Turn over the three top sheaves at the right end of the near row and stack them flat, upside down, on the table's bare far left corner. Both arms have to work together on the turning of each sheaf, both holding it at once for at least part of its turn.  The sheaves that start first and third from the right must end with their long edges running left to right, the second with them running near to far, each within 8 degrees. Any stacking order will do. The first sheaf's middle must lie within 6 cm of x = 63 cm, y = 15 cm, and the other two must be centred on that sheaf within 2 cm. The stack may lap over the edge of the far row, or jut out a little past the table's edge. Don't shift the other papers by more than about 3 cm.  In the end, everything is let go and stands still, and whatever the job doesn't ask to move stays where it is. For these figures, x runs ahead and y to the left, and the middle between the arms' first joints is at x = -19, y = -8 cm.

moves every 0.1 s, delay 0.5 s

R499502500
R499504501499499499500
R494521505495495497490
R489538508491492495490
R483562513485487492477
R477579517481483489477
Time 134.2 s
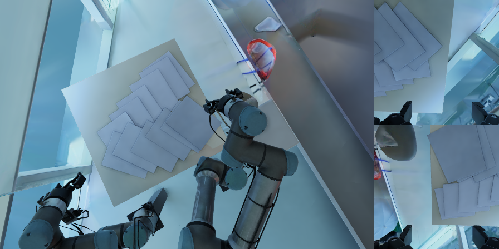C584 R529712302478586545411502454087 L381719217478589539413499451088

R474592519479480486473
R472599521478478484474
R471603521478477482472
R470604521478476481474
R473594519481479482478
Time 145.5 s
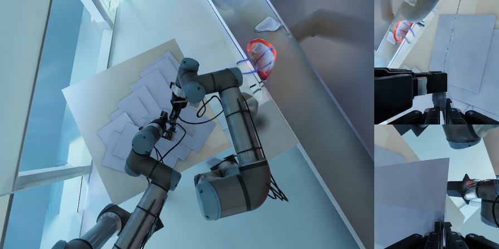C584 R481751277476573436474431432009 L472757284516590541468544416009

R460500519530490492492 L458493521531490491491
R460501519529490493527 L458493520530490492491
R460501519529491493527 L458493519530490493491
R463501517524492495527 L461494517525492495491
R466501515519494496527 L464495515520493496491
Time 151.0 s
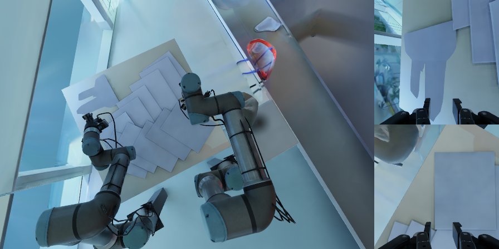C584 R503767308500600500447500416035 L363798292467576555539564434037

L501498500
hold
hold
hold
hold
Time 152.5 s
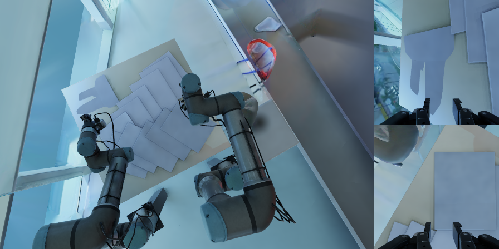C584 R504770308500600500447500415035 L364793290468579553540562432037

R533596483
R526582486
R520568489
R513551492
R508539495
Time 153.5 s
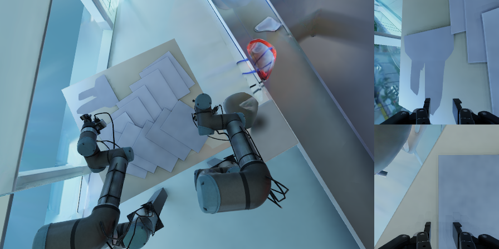C584 R519816301500600500447500415035 L364793290468579553540562432037

R501502499
hold
hold
hold
hold
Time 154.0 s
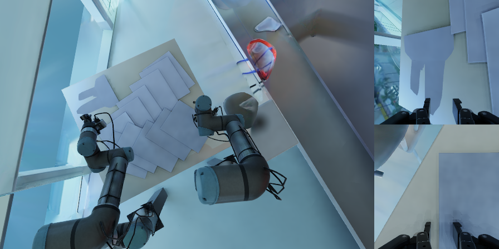C584 R520820301500600500447500415035 L364793290468579553540561432037

hold
R500500500500499500465 L502498499
R500500500500499500465 L504497499500501499500
R500500500500499500465 L517488495499504499500
L530478491499508499500
R500500500500500500479 L548465486498512498500
R500500500500500500492 L562455481497515498500
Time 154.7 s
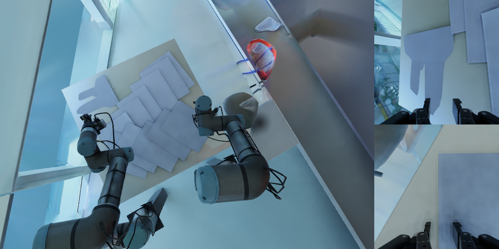C584 R520820301500600500447500415035 L364793290468579553540561432037

R500496500500500501492 L572448478496517498500
R500493500499500501492 L578444476495519498500
R500478501496500503492 L581442475495520498500
R500464501494500504492 L582441474495520498500
R498446499490500507492 L583441473495520498500
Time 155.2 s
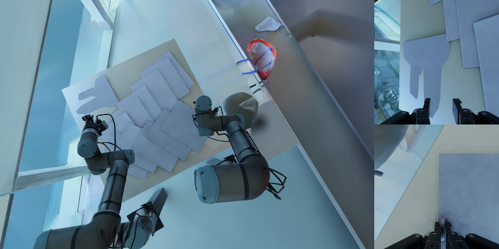C584 R520820301500600500447500415009 L372787288473580554536560428037

R496432496487500509492 L583441473495520499500
R490419486484500511492 L583441473495520499500
R485411477481501513492 L583439473495520499500
R478409465479501514492 L583439474495520500500
R472409456477501514492 L583439473495520500500
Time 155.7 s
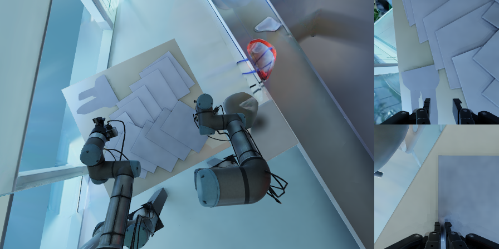C584 R520815301498600496447495415009 L395770281486583553522555420037

R466415445477500515492 L582439473495520500500
R461420437476500515492 L582439473495520500500
R455431431476500515492 L582439473494520500500
R451440426476499515492 L582438473494520500500
R445448437479496513492 L577446476495519500500
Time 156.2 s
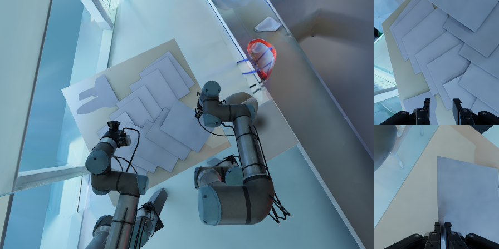C584 R516790295486596477449473418009 L420753273497586550505550414037

R441454448481493512492 L572453479496518501500
R435456470484487509492 L557476489497513501500
R432458488487483507492 L543496498498509500500
R431459501489481505492 L529515507499506500500
R432461509491479504492 L519528513499503500500
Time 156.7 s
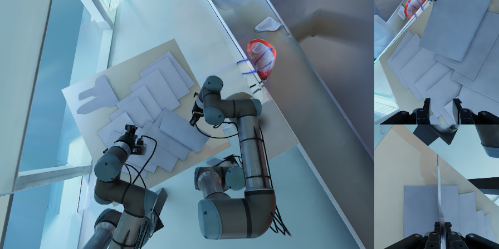C584 R503769275472584454456446428009 L445735266507589544486545412037

R444469510493483503492 L512528513
R456476509495486502492 L507525511
R472485505497491501492 L504517508
R483491503498495500492 L503510505
R491495501 L502505503
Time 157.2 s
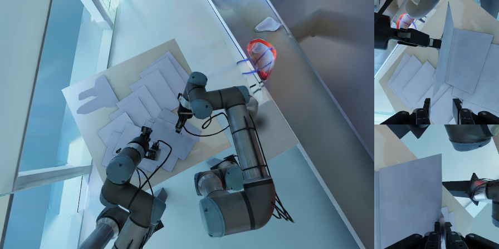C584 R484756269474574438471433432009 L459732264511591541476542413037

R495498500 L501502501
R497499500
R498499500
hold
hold
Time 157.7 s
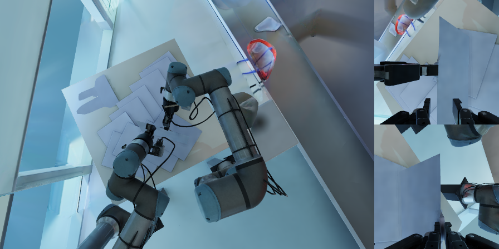C584 R474751271481571432480429432009 L461738267511591540475542413037

hold
hold
hold
hold
hold
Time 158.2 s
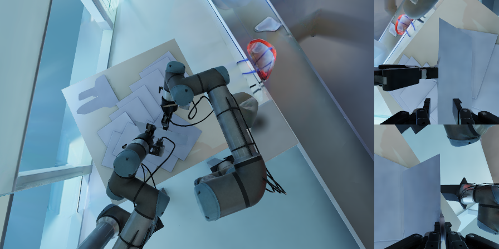C584 R473751271481571432480429432009 L461738267511591540475542413037

hold
hold
hold
L500502501
L500503502
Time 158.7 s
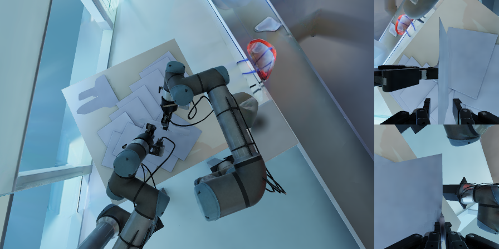C584 R473751271481571432480429432009 L461738267511591540475542413037

L502513507
L503523511
L505536517
L506546522
L506548524
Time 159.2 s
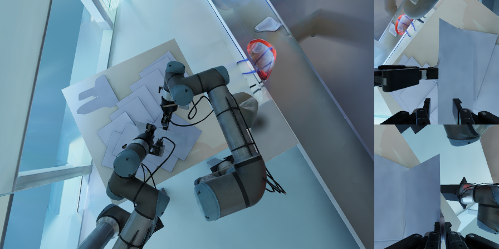C584 R473751271481571432480429432009 L461738267511591540475542413037

L506549524
L505538519
L504528515
L502516511500500500463
L501508508500500500463
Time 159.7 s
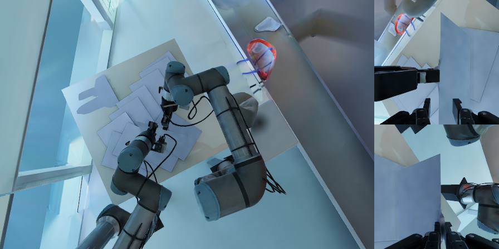C584 R473751271481571432480429432009 L463747271511591540475542413037

L501503506500500500463
L501501505
L501499504500500500480
L500500502500500500491
L500500501500500500491
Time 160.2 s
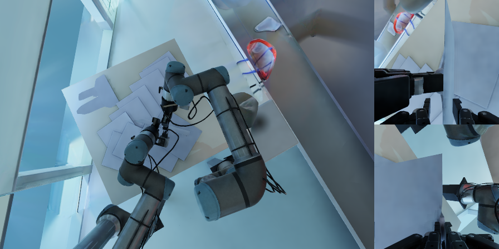C584 R473751271481571432480429432009 L464756276511591540475542413036

L500500501500500500491
hold
hold
hold
hold
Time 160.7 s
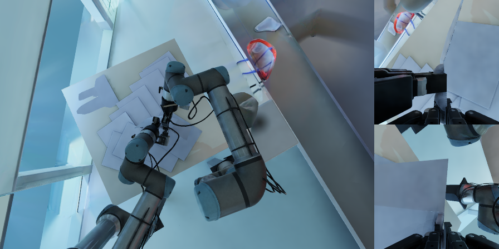C584 R473751271481571432480429432009 L464757277511591541475542413010

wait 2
R499500500 L499500501
R498500501501500500492 L498500502501500500491
R492500504506498499492 L491499505506498498491
R485500507511496497492 L485498509511497497491
R477501511518494496492 L476498514518494496491
R470500514523492495492 L469496517523493495491
R465500517527491494492 L464495520527491494491
R462500518529490494492 L461494521529491494491
R461500519530490494492 L459494521531490494491
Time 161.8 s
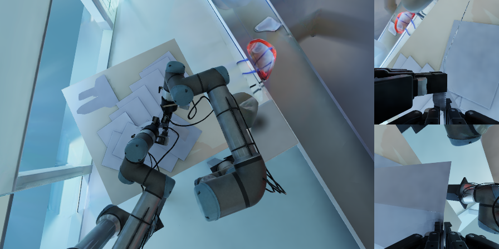C584 R472751272482572433480431430008 L463757278512590543476544414009

R460500519531490495492 L458493521531490495491
R460500519530490496527 L458493520531490495491
R460500518530491496527 L458493519530490496491
R463500517525492497527 L461494517525492497491
R466500515520494498527 L464495515521493498491
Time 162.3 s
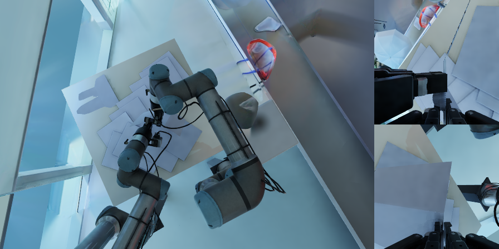C584 R463751277491588453484452414009 L454756284512575565486566426009

R471499517514496499516 L467497513514494499491
R475498516508498499500 L470499512508495500491
R482491524505499500500 L465501513504488500491
R488485532 L459502515502482500491
R504485541501503500500 L449502518502471500491
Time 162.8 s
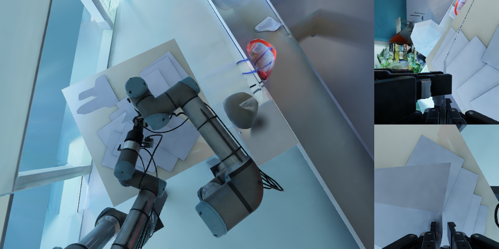C584 R452751282498598480491480402034 L442754290508552585495586448009

R519488547499506500500 L440504520501463500491
R542503546497512500500 L435505520501457500491
R561517544496518500500 L432506520501454500491
R576530540495522501500 L430505520501452501491
R586538537495525501500 L430505520501451501491
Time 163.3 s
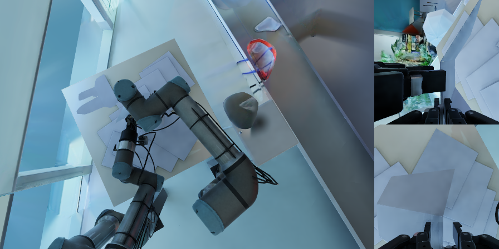C584 R446749289499599488493488401035 L431754294497546589501589454009

R590542535495527502500 L430505520501450501491
R592545534495528502500 L430505519501450501491
R584542530495526502500 L430505519501450501491
R576538527496523502500 L430504519501450502491
R555527519497517501500 L430504519501451502491
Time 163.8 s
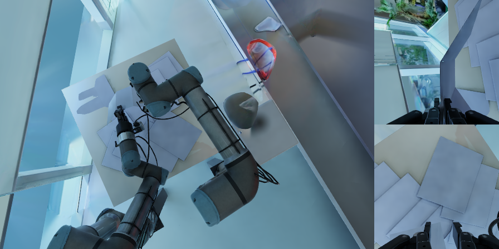C584 R461752302496599484477484404035 L411757300458546578522589460009

R538518513498511501500 L430504518501451502491
R522511507499506500500 L430504518501451502491
R512506504499503500500 L430504518501451502491
R506503502 L429504517500450502491
R503502501 L427504517500448502491
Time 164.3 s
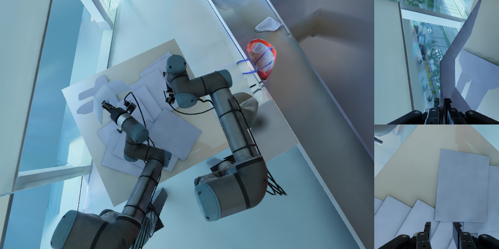C584 R486764312490598481453478414035 L390759306424546546539589476009

R502501501 L425505517500446502491
L424506516500445502491
L430514515500448502491
L437522512500452502491
L456538510500462500491
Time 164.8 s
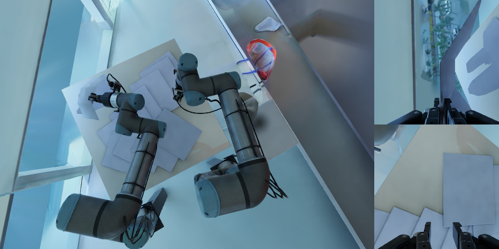C584 R491767314488597481449477417035 L372761312411545507545589496009

L475552507501473499491
L499561510502483496491
L517564514503490494491
L530564519505495491491
L538563523506498489491
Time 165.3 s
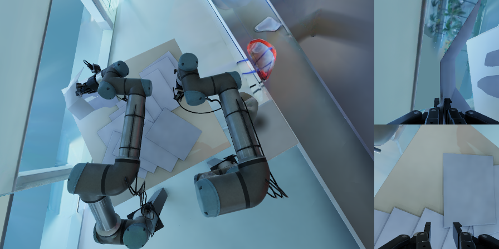C584 R492767314488597480449477417035 L354765319417545467542589516009

L539563523507499488491
L538563522507500488491
L533563519506500489491
L529561517506500490491
L523557513505500491491
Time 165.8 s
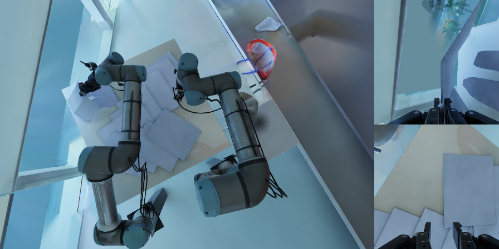C584 R492767314489597480449477417035 L356783322426551457544586525009

L519553511504500492491
L514543507503500494528
L510536505502500495527
L506524502501500497524
L502514500501500498523
